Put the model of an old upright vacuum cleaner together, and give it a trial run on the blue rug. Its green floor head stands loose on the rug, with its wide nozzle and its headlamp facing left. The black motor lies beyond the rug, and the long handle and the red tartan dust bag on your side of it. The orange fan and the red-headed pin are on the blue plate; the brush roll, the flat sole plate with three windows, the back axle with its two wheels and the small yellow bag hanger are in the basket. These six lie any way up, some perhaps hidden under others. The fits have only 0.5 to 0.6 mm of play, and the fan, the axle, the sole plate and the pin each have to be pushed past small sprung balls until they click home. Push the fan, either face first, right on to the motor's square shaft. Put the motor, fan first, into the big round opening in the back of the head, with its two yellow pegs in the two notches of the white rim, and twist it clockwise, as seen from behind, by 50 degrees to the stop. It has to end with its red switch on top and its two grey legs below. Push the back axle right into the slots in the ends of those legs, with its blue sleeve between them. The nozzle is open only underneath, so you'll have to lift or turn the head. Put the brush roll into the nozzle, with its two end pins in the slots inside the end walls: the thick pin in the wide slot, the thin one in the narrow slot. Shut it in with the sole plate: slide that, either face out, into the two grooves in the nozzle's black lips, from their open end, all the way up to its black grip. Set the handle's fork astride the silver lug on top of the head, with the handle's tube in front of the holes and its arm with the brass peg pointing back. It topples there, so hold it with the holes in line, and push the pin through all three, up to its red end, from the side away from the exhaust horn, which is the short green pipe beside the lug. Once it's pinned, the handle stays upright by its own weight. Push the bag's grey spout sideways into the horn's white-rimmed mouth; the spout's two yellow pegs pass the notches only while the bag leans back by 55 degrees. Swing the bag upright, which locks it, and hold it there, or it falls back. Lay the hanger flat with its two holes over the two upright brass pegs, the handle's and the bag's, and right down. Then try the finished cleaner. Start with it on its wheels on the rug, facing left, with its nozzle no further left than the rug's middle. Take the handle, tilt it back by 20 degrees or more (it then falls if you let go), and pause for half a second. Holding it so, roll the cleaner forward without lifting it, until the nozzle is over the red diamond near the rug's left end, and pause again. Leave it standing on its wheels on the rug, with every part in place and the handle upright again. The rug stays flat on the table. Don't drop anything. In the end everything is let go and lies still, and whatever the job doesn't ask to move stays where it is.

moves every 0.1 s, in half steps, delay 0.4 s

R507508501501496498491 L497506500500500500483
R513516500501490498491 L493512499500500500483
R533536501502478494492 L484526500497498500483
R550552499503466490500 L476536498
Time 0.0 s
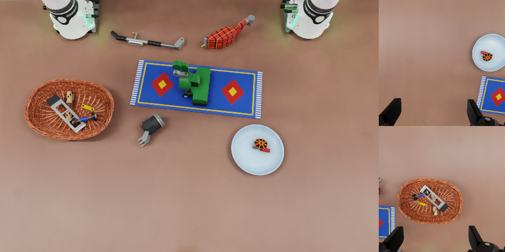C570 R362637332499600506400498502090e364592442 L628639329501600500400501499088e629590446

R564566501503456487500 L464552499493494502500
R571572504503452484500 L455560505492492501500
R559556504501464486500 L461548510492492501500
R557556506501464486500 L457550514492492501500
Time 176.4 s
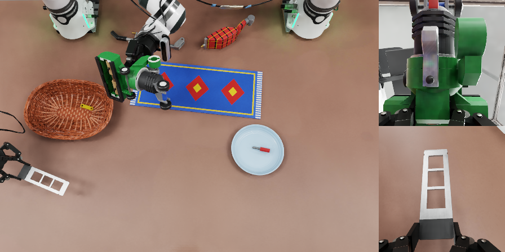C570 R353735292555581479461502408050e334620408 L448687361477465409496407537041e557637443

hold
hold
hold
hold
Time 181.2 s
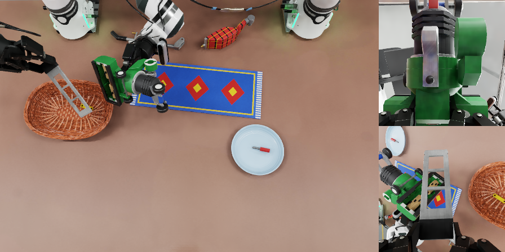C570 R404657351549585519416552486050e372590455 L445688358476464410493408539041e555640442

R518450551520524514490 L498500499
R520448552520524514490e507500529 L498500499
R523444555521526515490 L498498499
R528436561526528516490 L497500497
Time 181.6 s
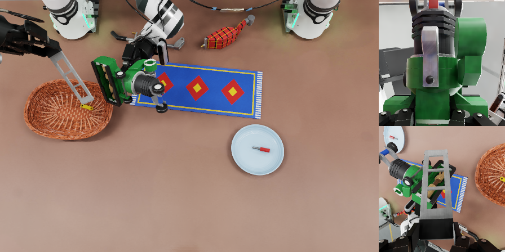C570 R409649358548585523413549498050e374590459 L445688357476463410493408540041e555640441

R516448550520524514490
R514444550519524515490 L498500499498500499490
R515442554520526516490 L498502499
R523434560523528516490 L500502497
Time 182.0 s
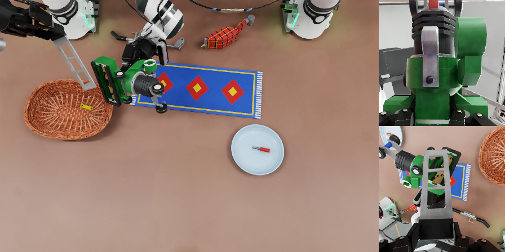C570 R414641364546585527411545509050e375590461 L445688357476463410493409540041e555641441

R516448550519524515490
R519448549519524518490 L498500499
R522450552520526519490 L497500497
R525448551522528518490
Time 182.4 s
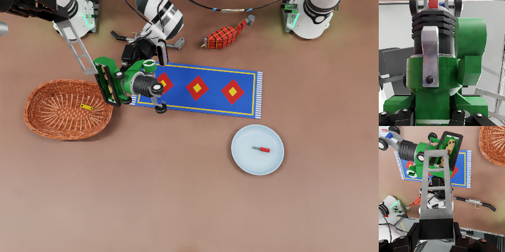C570 R419633371544584532410540519050e376590462 L444688357475463411492409540041e555641441

R524468540519526518490 L497500497498500499490
R518490528517524517490 L498500496
R510514513514520514490 L498502496
R502526504511516512490
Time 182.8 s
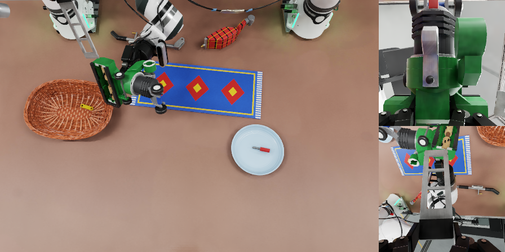C570 R424625378543583536410534529050e377590463 L444688357475463411492409540041e555641441

R495532496508514509490
R492534491506512508490
R490534487506512508490
R489532488504512508490 L498500499
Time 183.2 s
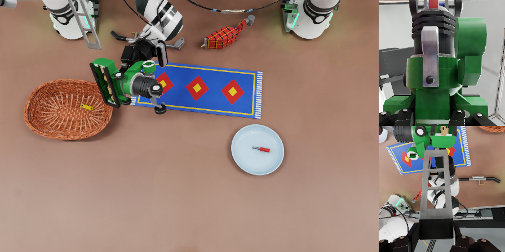C570 R428622381541583538411528536050e377591464 L444688356475462411492409541041e555642441

R489532488504510508490 L498500499500500497490
R489532488504510508490
R488528490502510510490
R485524493502510510490
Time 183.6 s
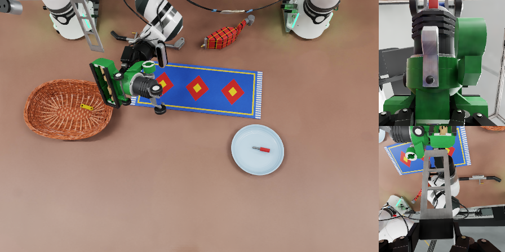C570 R429625380541582539411527538050e378591463 L444688356475462411492409541041e555642441

R484518495502508510490
R484516497502508510490
R484516497502508510490
R483516496502508510490
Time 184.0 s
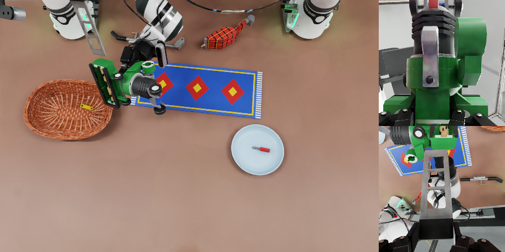C570 R430628379542582539412527538050e377591463 L444689356475462411491409541041e555642441

R484514497502508510490
R487510497501506508490
R490504500501504506490
R494502501
hold
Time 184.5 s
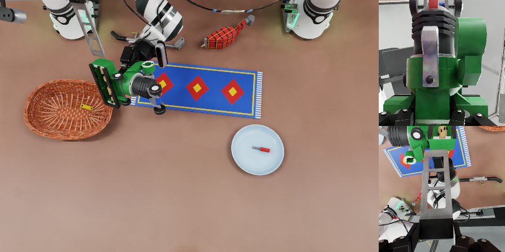C570 R429629379541582539412526540050e377591463 L444689356475462411490409541041e555642441

hold
hold
hold
R500500500
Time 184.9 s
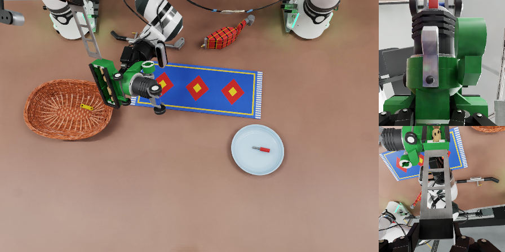C570 R428630378540583539412523542050e377591463 L444689356475462411490409541041e555642441

hold
R499504494
R499506492
R500510490
R500514490
R502516491
R503518490
R503518490
R505520491
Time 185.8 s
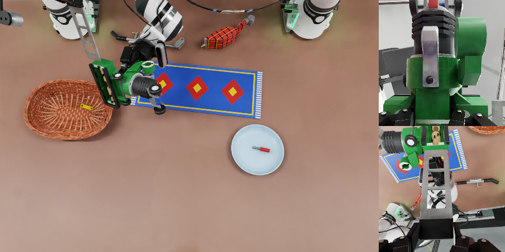C570 R427630377540584538412522542050e377591463 L444689356475462411490409541041e555642441

R505516491
R505512494
R505508494503496497490
R505504497503494497490
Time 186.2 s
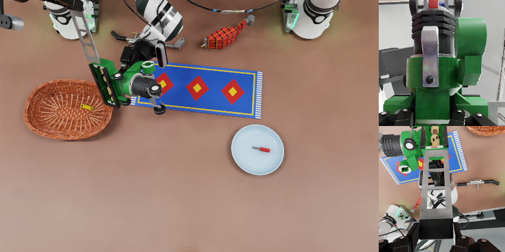C570 R427632377540584537413522543050e377591463 L444689356475462411490409541041e555642441

R507504495503494497490
R505504497503494497490
R505502497
R504500495
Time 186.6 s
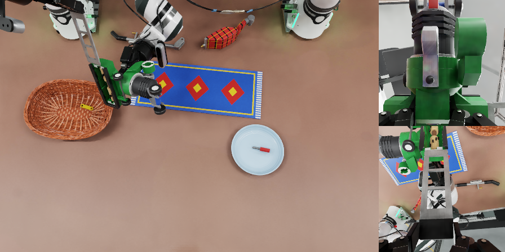C570 R427634376540584537413522544050e377591462 L444689356475462411490409541041e555642441

R501496496
R501494496
R500494497
R498496499
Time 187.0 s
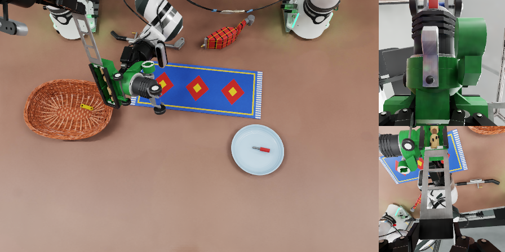C570 R428635376540583539412522543050e377590461 L444689356475462411490409541041e555642441

hold
hold
hold
hold
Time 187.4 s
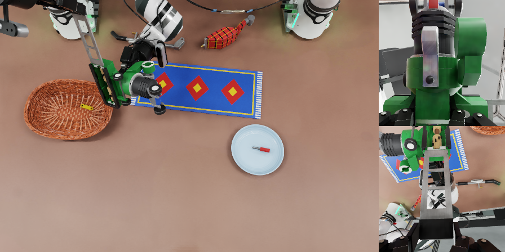C570 R428634375540583539412523542050e376590460 L444689356475462411490409541041e555642441

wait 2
R499502504
R500504503
R499506502499502502490
R500510500
R501512498
R501514498
R501518496
R501516496
R502514494
R502512494
R502510494
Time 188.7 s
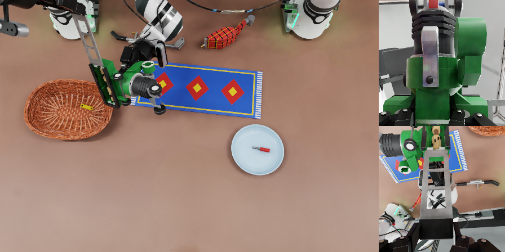C570 R428634375540583539412522542050e376590460 L444689356475462411490409541041e555642441

R501510496
R501510496
R503508497
R501506498
hold
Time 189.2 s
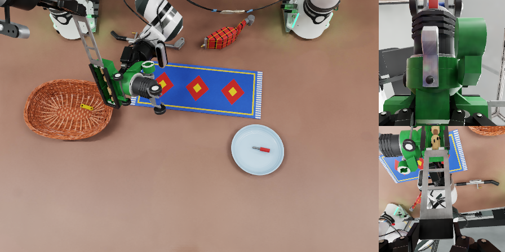C570 R428635375539583540412522542050e376590460 L444689356475462411490409541041e555642441

hold
hold
hold
hold
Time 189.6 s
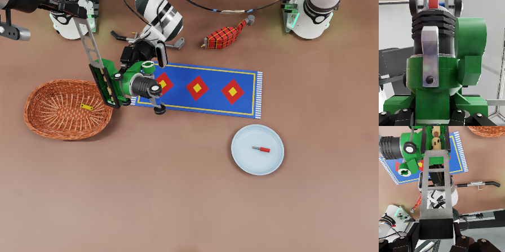C570 R428636374540583539412522542050e376590460 L444689356475462411490409541041e555642441

hold
hold
hold
hold
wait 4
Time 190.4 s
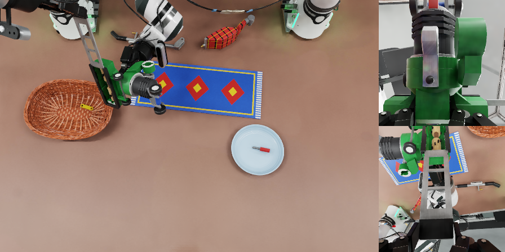C570 R428636375540583538412522542050e377590460 L444688356475462411490409541041e555642441

R498500499
R498502499
R498508496
R501512493
R500516490
R502520488
R503528484501498498490
R502536481
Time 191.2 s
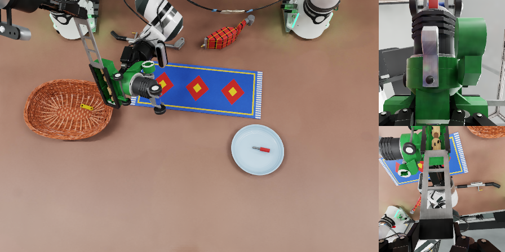C570 R428637375540584538412522542050e377590461 L444689356475462411490409541041e555642441

R506546477
R506552474
R507558472
R507560469
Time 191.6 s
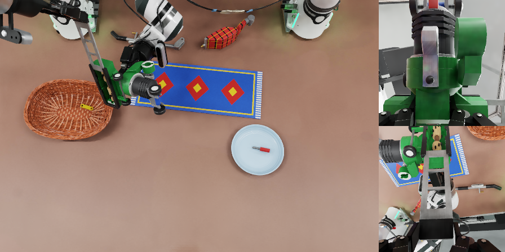C570 R428640373540584537412523542050e377590461 L443689356474463411490409541041e555642441

R508566465 L497490500
R506574461 L495482503
R506582461 L491476505498498506490
R508582465506498502490 L492480506498498506490
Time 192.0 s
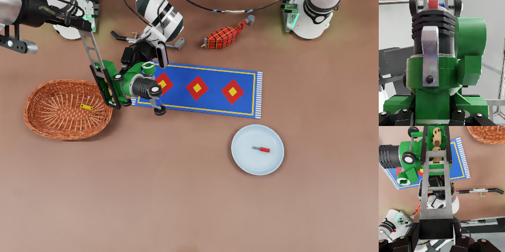C570 R429645371541583537413524543050e376590459 L444690356474463411489409541041e555642441

R507570472506496502490 L497498503
R507562475506496502490 L504512498
R508544484504496501490 L505520494
R509536486504496501490 L506522492
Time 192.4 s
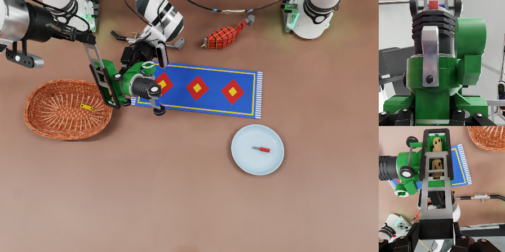C570 R429654366541584536413524543050e375591456 L444688356474462411490409541041e555641441

R509532486504496501490 L506520492
R509526489504496501490 L506518492
R507526488504496501490 L505512494
R507524488503496503490 L502506494
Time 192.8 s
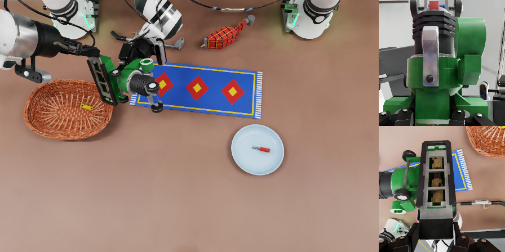C570 R429662363541583536413524543050e373591452 L443686357475461411491410542041e555641441

R506524487503496503490 L501500496
R506526487503496503490
R507526488503496503490
R507528488506496502490
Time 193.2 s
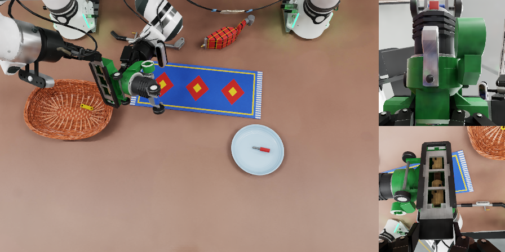C570 R430665362542583537413524543050e373591450 L443689356475462411490410542041e554642441

R505524491506496502490
R505520494505496504490
R504514495505496504490
R504512498505496504490
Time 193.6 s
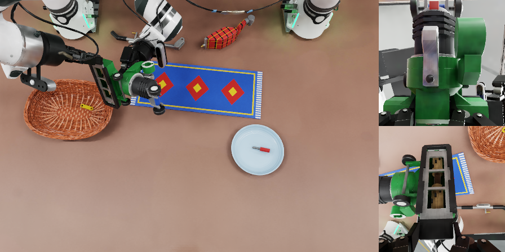C570 R430667361542583537413525543050e372591448 L444689356476462411491409541041e554643441

R504510498505496504490
R504510498505496504490
R504508498
R506504499
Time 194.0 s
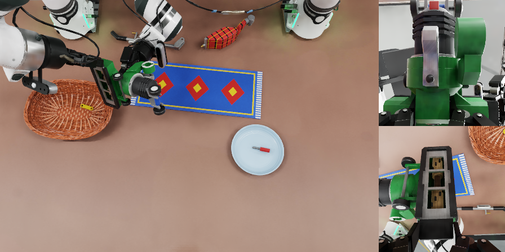C570 R430669360542583537413525543050e371591447 L444689356476462411490409541041e554643441

R504502501 L500496500
L499494502
R501500506 L496492502
R501500506 L496492505
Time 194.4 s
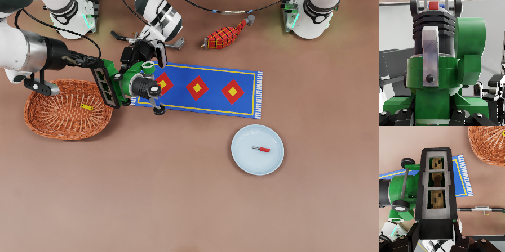C570 R430670359540583537412524541050e371592446 L444689356476462411490409541041e554643441

R501500506 L496492505
R501500506 L497492503
R499500504 L496492502
R499500504 L496492502
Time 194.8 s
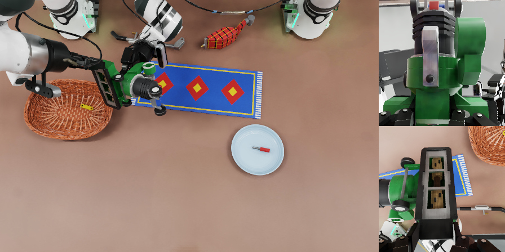C570 R430670359540583539412523541050e370592444 L444689355476463410490409540041e554643441

L497492500
L497494500
L497494500
R500502503 L497494500
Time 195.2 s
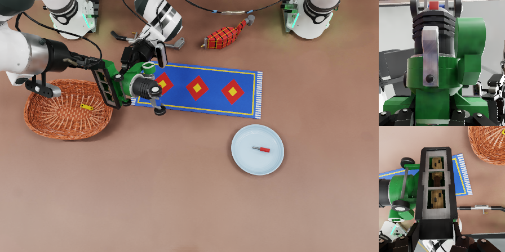C570 R430670359540583539412523542050e370592444 L444689356476463410490409540041e554643441

R500502503500500500515 L497494500
R500502503500500500515 L499494502
R500502503500500500515 L499494502
R503500500498500499508
R505498491495502496500 L502510504
R503498490495502496500 L501512506
R503498490495502496500 L501512506
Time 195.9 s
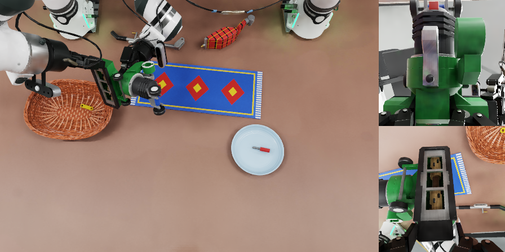C570 R430670360539583540412521542061e370592444 L443688356476462411491409541041e554643441

R503498490495502496500 L501512506
R503498490495502496500 L501512506
R505498491495502496500 L501512506
R504496493 L501510506
R503496497 L501508506
R502494501 L500506503
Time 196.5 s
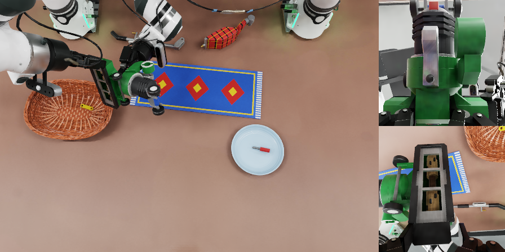C570 R430670361539583541412520542065e370592444 L443687355476461411491410542041e555642441

R501494506 L504506498
R499492504 L507506495
R496492505 L506506492
R495492503 L506506492
